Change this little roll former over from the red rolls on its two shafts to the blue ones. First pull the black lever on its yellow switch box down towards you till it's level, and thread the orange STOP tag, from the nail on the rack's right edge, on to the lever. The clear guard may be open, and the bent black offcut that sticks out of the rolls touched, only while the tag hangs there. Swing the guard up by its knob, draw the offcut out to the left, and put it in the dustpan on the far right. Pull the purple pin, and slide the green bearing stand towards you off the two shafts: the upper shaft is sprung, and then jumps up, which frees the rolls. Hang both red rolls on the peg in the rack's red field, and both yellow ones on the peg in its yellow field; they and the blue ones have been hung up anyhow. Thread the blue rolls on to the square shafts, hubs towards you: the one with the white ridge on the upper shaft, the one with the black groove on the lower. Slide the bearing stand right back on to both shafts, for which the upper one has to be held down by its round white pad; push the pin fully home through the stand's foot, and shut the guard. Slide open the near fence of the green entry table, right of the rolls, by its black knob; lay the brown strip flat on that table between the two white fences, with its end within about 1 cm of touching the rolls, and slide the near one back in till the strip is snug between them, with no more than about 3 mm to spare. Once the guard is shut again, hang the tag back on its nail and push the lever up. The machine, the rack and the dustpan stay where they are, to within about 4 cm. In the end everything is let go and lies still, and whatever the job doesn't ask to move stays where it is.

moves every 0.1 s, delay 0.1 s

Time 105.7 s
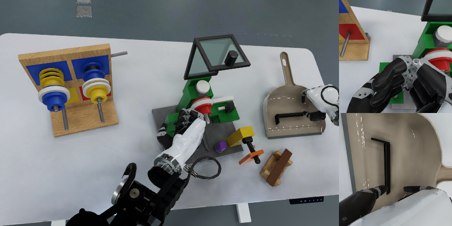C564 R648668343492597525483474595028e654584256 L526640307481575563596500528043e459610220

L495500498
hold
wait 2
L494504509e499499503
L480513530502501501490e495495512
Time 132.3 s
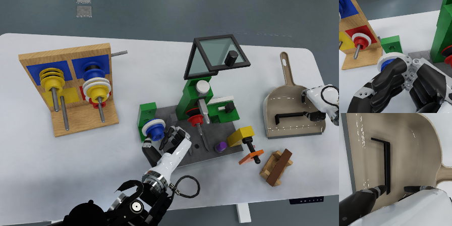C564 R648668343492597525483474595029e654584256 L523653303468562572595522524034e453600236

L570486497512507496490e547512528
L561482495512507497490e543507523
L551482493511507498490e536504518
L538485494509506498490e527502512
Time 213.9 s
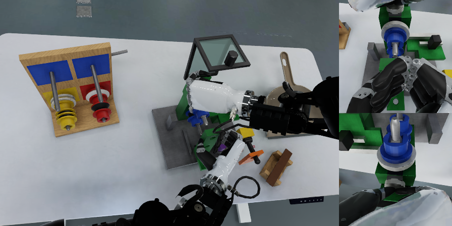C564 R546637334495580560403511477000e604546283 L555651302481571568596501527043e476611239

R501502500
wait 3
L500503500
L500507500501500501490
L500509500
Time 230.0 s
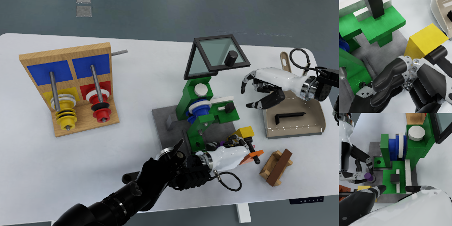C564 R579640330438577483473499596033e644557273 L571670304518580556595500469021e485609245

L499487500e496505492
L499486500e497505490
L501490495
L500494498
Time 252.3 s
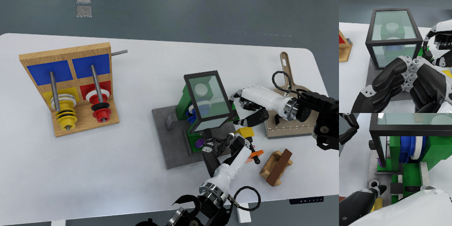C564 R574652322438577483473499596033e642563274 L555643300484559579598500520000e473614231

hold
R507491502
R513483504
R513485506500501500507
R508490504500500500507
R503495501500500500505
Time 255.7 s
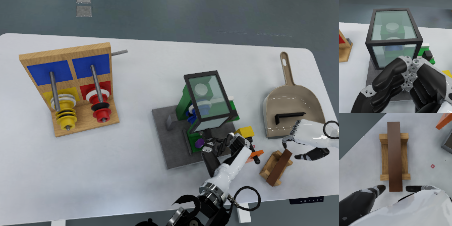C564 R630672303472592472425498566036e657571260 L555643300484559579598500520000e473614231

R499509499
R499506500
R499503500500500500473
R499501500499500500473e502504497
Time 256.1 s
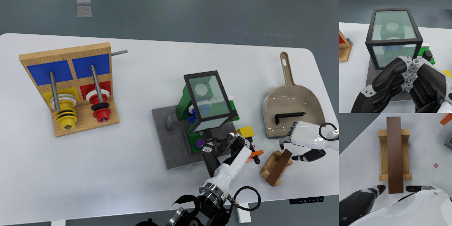C564 R630676303472592471425498566031e656574260 L555643300484559579598500520000e473614231

R499500500499500500489e502503496
R502501499500501500491
R502501499500500500491
R501500500500500500491
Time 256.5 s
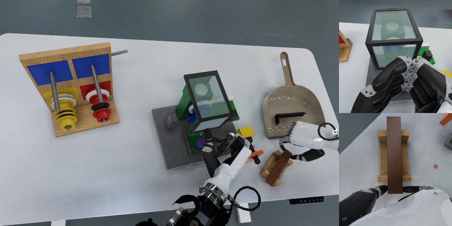C564 R630676303472591471425498566025e656575259 L555643300484559579598500520000e473614231

R500494500
R500487500
R501484501
R502484501
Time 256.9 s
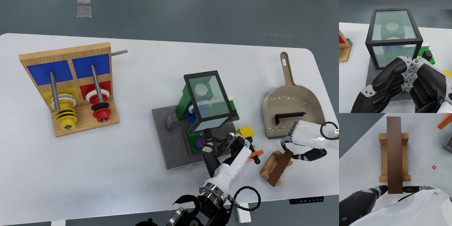C564 R630673303472591471425498566025e657573259 L555643300484559579598500520000e473614231

R501490501
R501496501
hold
hold
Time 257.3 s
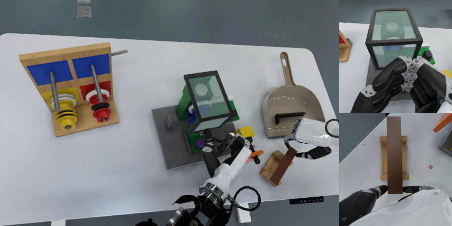C564 R630670303472592471425498566025e658569258 L555643300484559579598500520000e473614231

hold
R502494513501503499490
R504488527502506498490
R504484534503507498490
R506479538503509498490
R509474543503512498490
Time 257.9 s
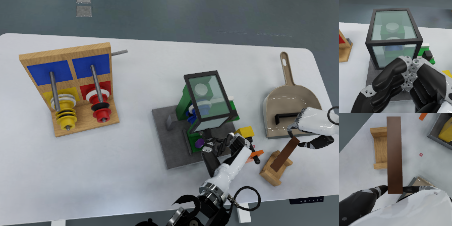C564 R632665313472593475431499572025e658568260 L555643300484559579598500520000e473614231

R512469544503513498490
R513467542502514499490
R513465539502516500490
R511465536502516501490
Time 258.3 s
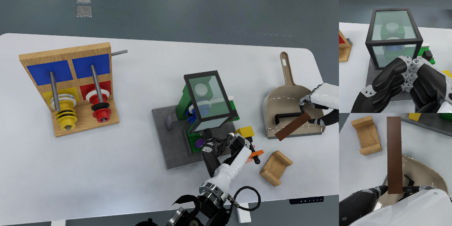C564 R637653329470594482447499585025e656564262 L555643300484559579598500520000e473614231

R502471531501516503490
R494476528500517504490
R478490518499512503490
R465501511499506502490
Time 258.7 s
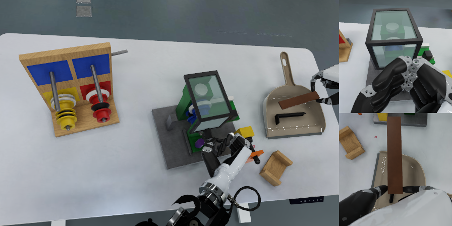C564 R638643341464593491470498595025e655561264 L555643300484559579598500520000e473614231

R462506506499504502490
R464507503
R463510498
R463510497
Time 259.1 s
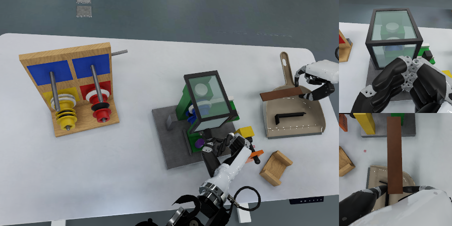C564 R624645344462592493476498597025e652561267 L555643300484559579598500520000e473614231

R463510494
R463509493
R465508493
R477505495
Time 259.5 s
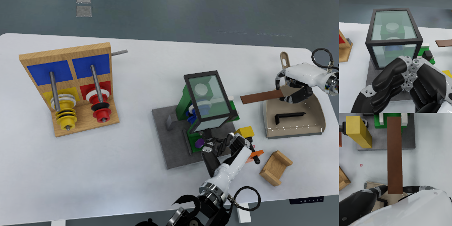C564 R611649342462592493476498597025e649563269 L555643300484559579598500520000e473614231

R481504495
R482503495500501501490
R481503494
R485502495
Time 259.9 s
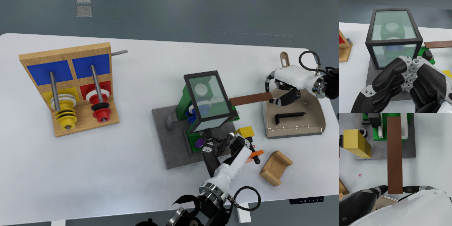C564 R603650340462592493477498597025e648564270 L555643300484559579598500520000e473614231

R488502496
R489501498
R490501498
R490501497
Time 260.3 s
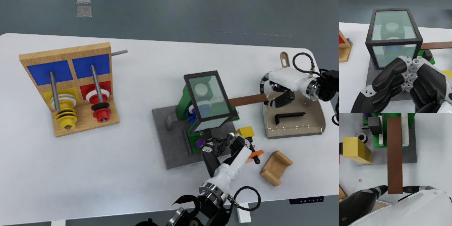C564 R599651338462592493477498597025e647565271 L555643300484559579598500520000e473614231

R491501497
R491501498
R494501499
R496500499
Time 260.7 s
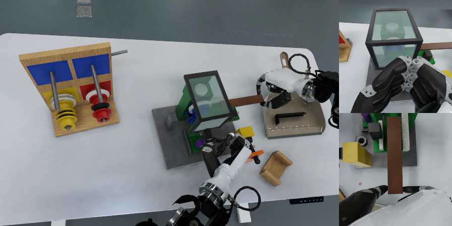C564 R597651338461592493477498597025e646565272 L555643300484559579598500520000e473614231

R498500500
hold
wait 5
R498502499503500501490
R496504498506499501490
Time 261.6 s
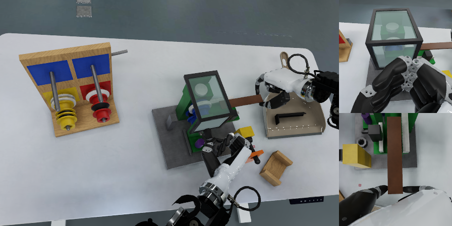C564 R596651338461592494476496597025e645566272 L555643300484559579598500520000e473614231

R492513495503499501490
R488520494
R487515494
R488507495
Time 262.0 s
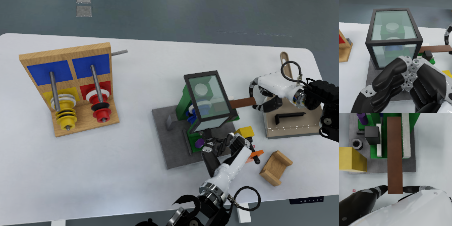C564 R592656336459591497476492597025e644569272 L555643300484559579598500520000e473614231

R489502497
R488501495
R491501496
R493501498
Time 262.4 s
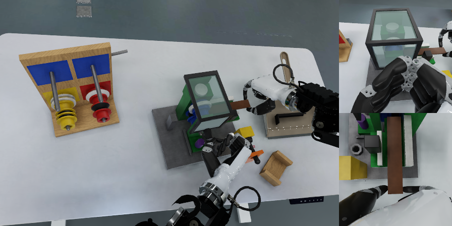C564 R588657335460591497476492597025e642570273 L555643300484559579598500520000e473614231

R496500499500500500517
R498500499500500500517
R499500499500500500509
hold
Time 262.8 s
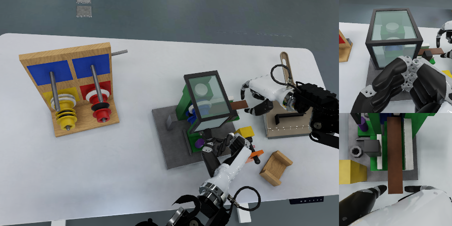C564 R587657335460591497476492597032e642571273 L555643300484559579598500520000e473614231

hold
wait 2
R503495500
R505489500
R508485502
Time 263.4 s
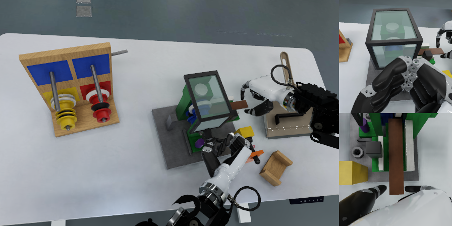C564 R587656334459591497476493597032e643570273 L555643300484559579598500520000e473614231

R508484503
R507476489
R505467474
R505477483
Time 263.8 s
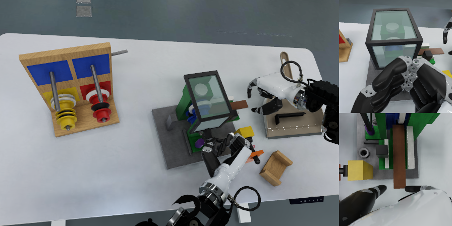C564 R589648331460591497476493597032e647565271 L555643300484559579598500520000e473614231

R504491497
R503499501
hold
hold
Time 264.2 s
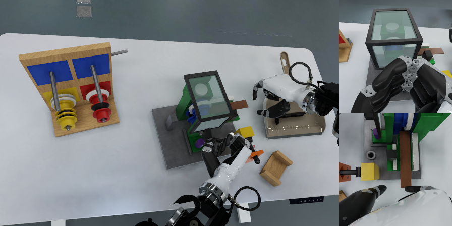C564 R590644328459591497476492597032e650562269 L555643300484559579598500520000e473614231

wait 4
R498500499e500502500
R492500498499498502500e500507499
R483501495497496505500e500514498
R479503494496496506500e501521496
R479503493495497508500e501526494
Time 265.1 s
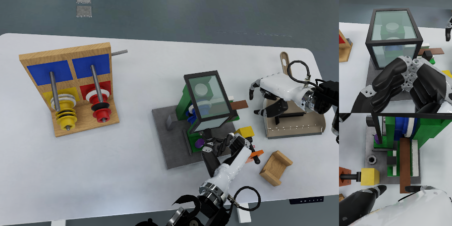C564 R585643327456589494473493596032e650566268 L555643300484559579598500520000e473614231

R482503492495498509500e502529491
R487502493495499509500e502530488
R493503494494500508500e502529487
R499504495494501507500e501526486
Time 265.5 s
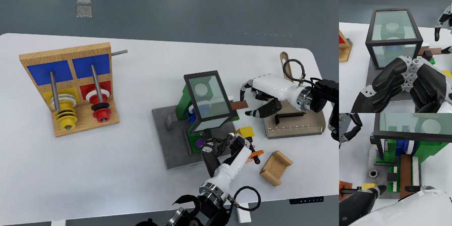C564 R579643326446583487470496595032e651576264 L555643300484559579598500520000e473614231

R502505496495502506500e501522486
R504505496496502505500e501517489
R503504497497502503500e501510492
R501502498e500505497
